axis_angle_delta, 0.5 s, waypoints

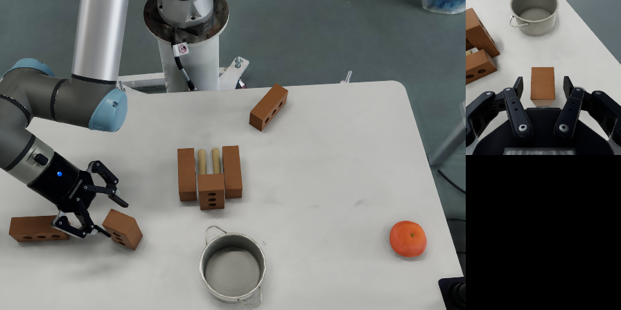R 639 170 115, 0 70 -71, 100 0 1, 63. Camera 842 485 973, -43 -17 -88, -40 92 2

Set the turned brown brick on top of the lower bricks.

position: -0.1 0.0 -3.7; rotation: 0.29 -0.52 0.80 0.2; gripper: 6.3
